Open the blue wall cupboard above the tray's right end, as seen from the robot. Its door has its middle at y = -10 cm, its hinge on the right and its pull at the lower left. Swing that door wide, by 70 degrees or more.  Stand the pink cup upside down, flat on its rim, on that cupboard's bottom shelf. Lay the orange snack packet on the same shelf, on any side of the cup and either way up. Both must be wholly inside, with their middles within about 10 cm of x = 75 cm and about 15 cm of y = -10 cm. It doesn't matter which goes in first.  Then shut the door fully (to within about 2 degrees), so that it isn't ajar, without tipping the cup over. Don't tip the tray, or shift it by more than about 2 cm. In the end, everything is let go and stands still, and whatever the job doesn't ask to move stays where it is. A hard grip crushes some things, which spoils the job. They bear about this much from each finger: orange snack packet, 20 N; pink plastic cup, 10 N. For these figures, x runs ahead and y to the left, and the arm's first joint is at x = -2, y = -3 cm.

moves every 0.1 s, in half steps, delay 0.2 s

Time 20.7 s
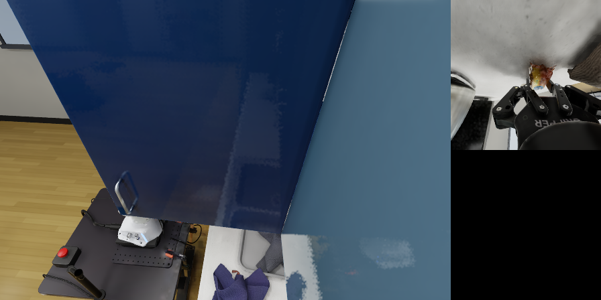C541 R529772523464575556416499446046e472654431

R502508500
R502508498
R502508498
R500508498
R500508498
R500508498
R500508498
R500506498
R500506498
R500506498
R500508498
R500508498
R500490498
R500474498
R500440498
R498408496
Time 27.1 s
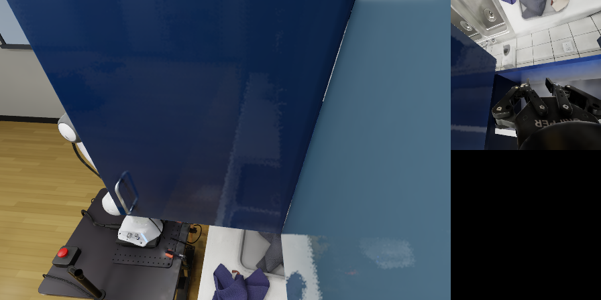C541 R530595379572564472536500593046e380612423

hold
R501522522504490502519
R502544542508480506519
R500584586517464511516
R496616620525448515507
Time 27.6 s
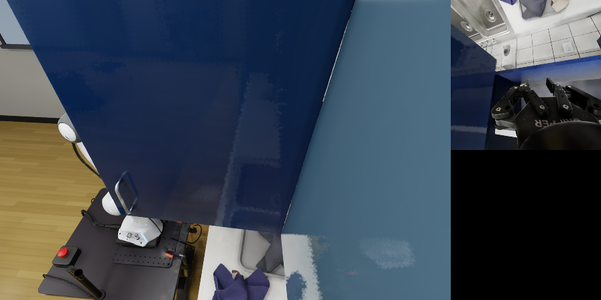C541 R530596380572565473535499594058e380612422

R489634639525438517500
R479642645523432517500
R473642645517430517500
R467642646513428515500
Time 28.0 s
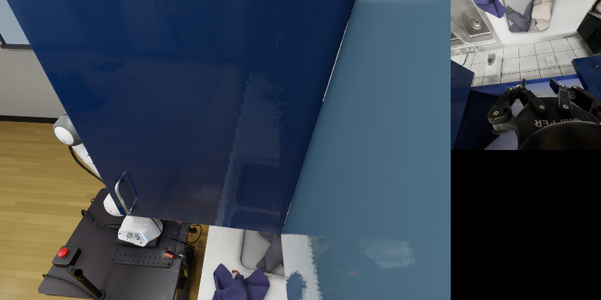C541 R530614398568573499511491599065e377612418

R461640646507426514500
R457638646505424512500
R455638644500422508500
R455638640496420506500
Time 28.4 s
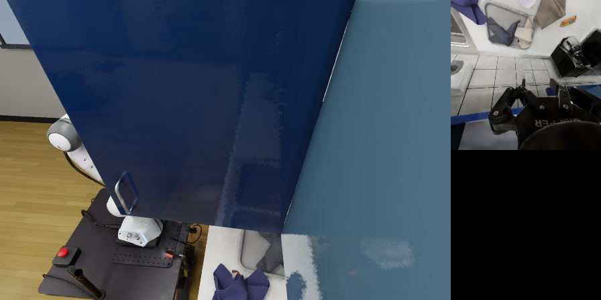C541 R527635419556580523478488597065e374613412

R463640638496420502500
R471642636496418500500
R482644633496418496500
R496646630498418492500
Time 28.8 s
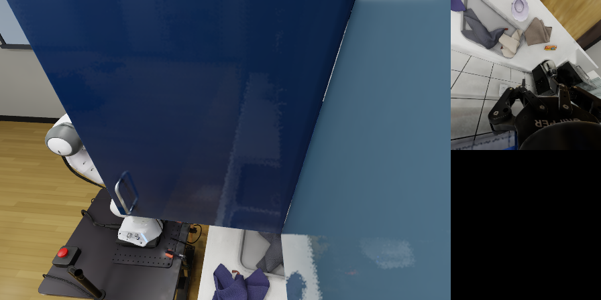C541 R520655440539584538443490581065e375612407

R508650628499418486500
R518654625501418484500
R521632603501432484500
R524608583503446484500
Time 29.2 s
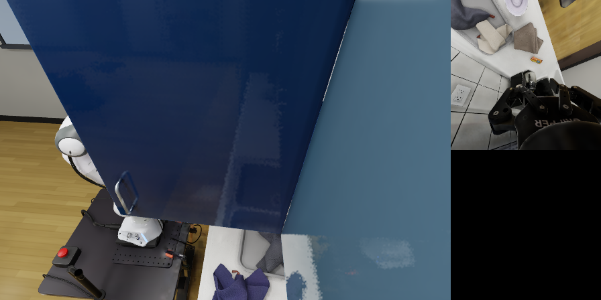C541 R517677459522585548414494551065e385609404

R523564551503466488500
R519528529506482490500
R519502515506492492500
R517492511508496492500
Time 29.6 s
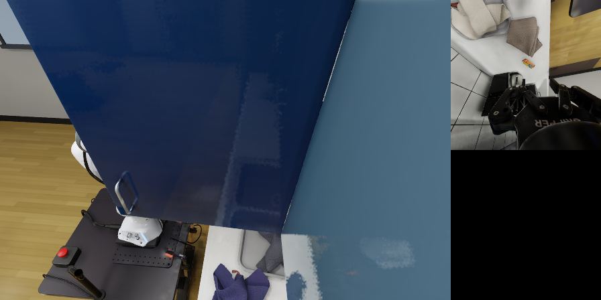C541 R518692468513585550405497531065e396607405

R513492511508498492500
R511494511508500494500
R508498510506500496500
R504502506
